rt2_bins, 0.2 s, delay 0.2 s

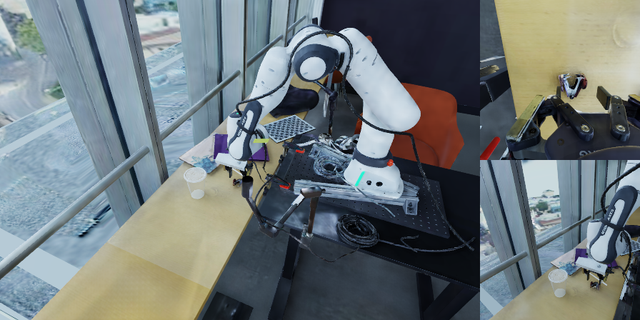R 518 94 39, 2 0 -100, 100 2 2, 64. Camera 87 993 935, 33 -71 -62, -91 -42 0

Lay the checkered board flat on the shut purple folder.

0 110 109 164 128 128 144 70
